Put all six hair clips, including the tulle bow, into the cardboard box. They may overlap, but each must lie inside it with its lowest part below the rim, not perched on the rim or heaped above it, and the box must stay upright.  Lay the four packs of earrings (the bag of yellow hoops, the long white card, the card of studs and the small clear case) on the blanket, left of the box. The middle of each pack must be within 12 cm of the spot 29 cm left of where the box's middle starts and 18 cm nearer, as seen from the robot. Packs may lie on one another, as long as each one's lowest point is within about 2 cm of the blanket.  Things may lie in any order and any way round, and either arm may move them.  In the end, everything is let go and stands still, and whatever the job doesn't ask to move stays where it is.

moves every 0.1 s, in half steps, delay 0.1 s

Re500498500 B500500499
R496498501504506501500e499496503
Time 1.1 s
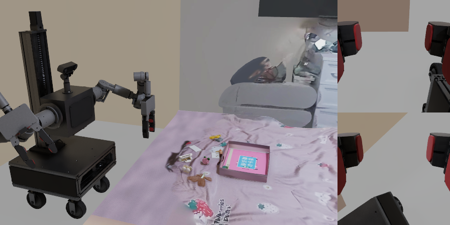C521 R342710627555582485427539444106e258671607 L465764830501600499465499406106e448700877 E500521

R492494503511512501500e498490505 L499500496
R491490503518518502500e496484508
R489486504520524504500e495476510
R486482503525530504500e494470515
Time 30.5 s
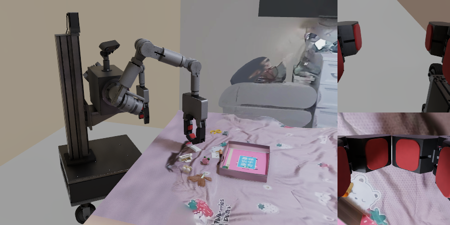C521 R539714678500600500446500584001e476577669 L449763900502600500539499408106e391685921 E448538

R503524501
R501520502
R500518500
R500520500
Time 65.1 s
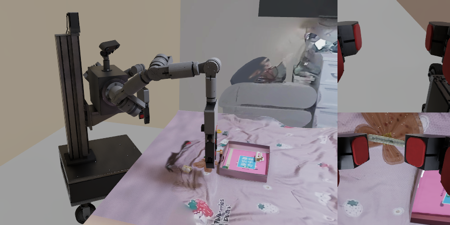C521 R567697599512599492525504597031e493598636 L450763900502600500538499408106e392685921 E448538

R757504617493512456490e575520589
R714512626501508463490e562526578
R634510594504504478490e543524552
R550506544501502493490e518512522
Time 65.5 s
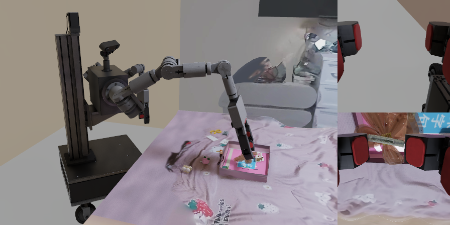C521 R609699621535593490531499595031e503600649 L449763901502600500539499408106e391685921 E448538

R506502508
R500498496
hold
hold
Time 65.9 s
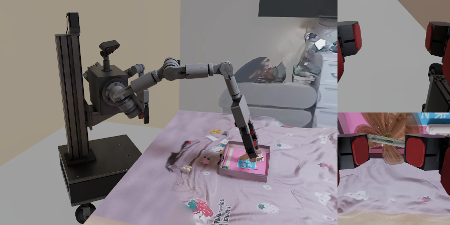C521 R613699625536593489532499595031e506602652 L449763901502600500539499408106e391685921 E448538

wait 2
R500512500
R500524500501500502490
R500528500
R498522501
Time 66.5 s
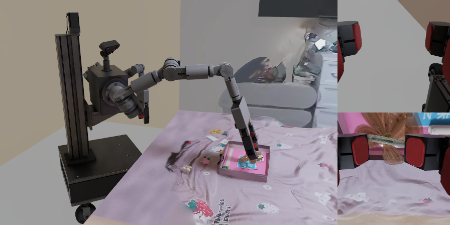C521 R613702624536593489532499595031e506603652 L449763901502600500539499408106e391685921 E448538

R500520500501498502490
R502524499
R499528498501500502490
R500520500
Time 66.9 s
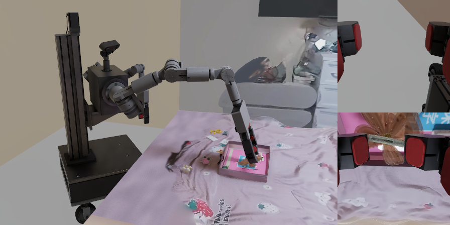C521 R613707624535593490531499595031e508605651 L449763901502600500539499408106e391685921 E448538

R500522500501500502490
R500526500
R499530498502500504490
R500520500e512516501
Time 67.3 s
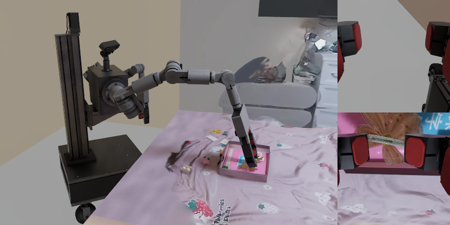C521 R613712624533594491531498595031e508606651 L449763901502600500539499408106e391685921 E448538

R500510500501500502517
R500500500500500500517
R500496500500500500539
R501496502500500500525
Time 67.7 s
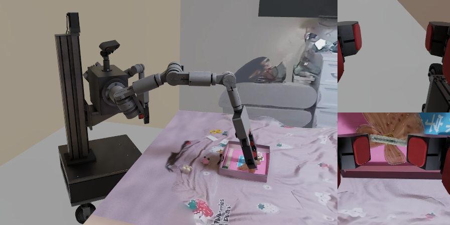C521 R613714624532594491531498595059e510608651 L449763901502600500539499408106e391685921 E448538

R500496500500500500521
R500494500500500500530
R500490500500500500506
R500486500
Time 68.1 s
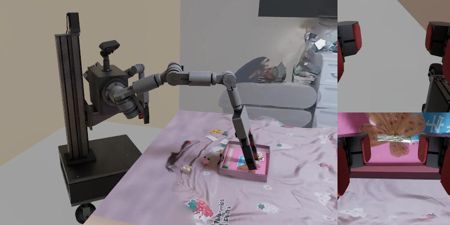C521 R612713624532594491531498595081e509608651 L449763901502600500539499408106e391685921 E448538

R500460500498500496500
R500436500497500495507
R501424502498500492526
R502424499498500492531
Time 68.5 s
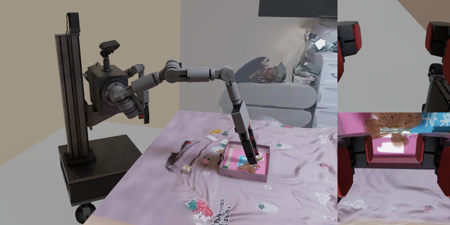C521 R613702624536593490531498595098e507604651 L449763901502600500539499408106e391685921 E448538

R502456499500500496509
R499488503
hold
hold
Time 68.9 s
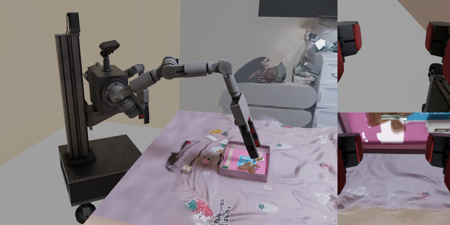C521 R613696624538592490531498595106e504600651 L449763901502600500539499408106e391685921 E448538

hold
hold
R493498499e498496501
R471494497500502504500e487486498
R442488497502506508500e475474491
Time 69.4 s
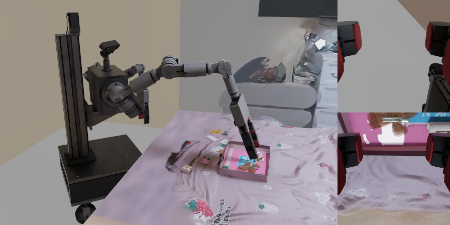C521 R610696623536593490532498595106e502598650 L449763901502600500539499408106e391685921 E448538

R412486496506510511500e456460485
R385484492507512514500e441452479
R365484487507512517500e428450475
R346488486508514519500e416450469
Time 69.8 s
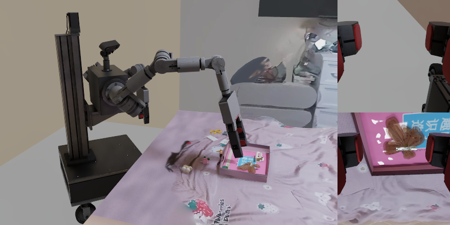C521 R587694622526596492539497592106e490590646 L449763901502600500539499408106e391685921 E448538

R332494486508516519500e405452466
R326500487509516518500e398460465
R327504489509516518500e400470464
R336510493508516519500e406480468
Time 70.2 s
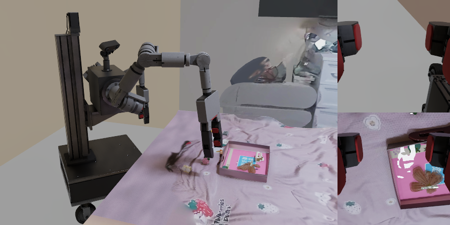C521 R551694619511599495551498586106e472582640 L449763901502600500539499408106e391685921 E448538

R352514498507512517500e417488471
R376514500507510512500e426494476
R406510502505508509500e442498481
R445506502503504505500e467500488
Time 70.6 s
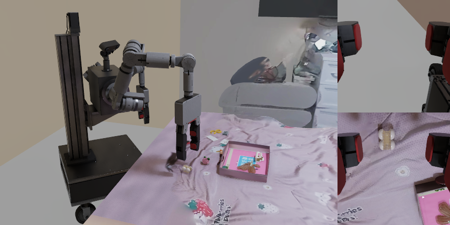C521 R523698619500600499558501582106e458580635 L450763900502600500539499408106e391685921 E448538

R480502501e488500495
hold
hold
hold
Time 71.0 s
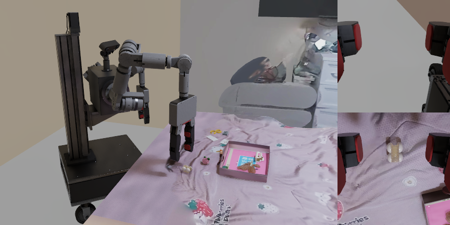C521 R521698619499600500558501582106e455581633 L450763900502600500539499408106e392685921 E448538

hold
R507508496500498500477
R514516493500496500477
R517520489500496500511
R517522489502496499500
R512516493
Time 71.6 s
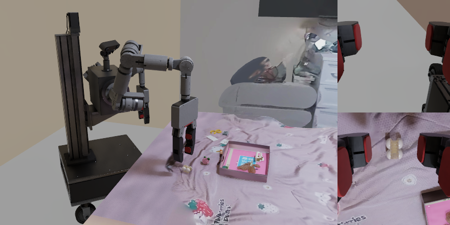C521 R524702617500600500556500583078e457582632 L450763900502600500539499408106e392685921 E448538

R511516494500496500490
R510520493500496500479
R514524493500496500508
R511520494
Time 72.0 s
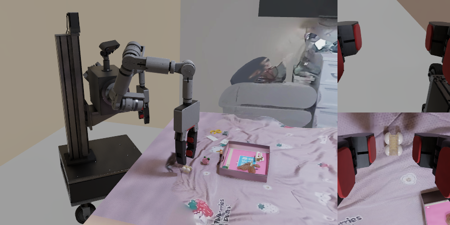C521 R526706616500600500553500584067e460583630 L450763900502600500539499408106e392685921 E448538

R507520496
R504524495500498500512
R505520497
R502522499
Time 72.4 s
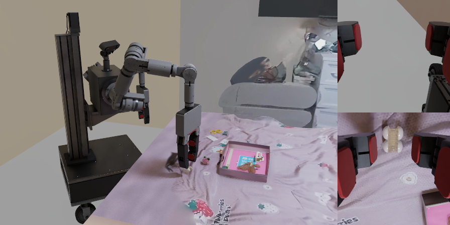C521 R528709615501600500553500585060e462585629 L450763900502600500539499408106e392685921 E448538

R500526500500500500512
R500522500
R500522500
R500526500500500500506
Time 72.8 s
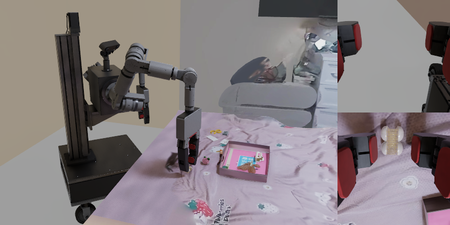C521 R529715615501600500552499585069e463586628 L450763900502600500539499408106e392685921 E448538

R500520500
R500510500500500500486
R500504500500500500478
R500502500500500500487
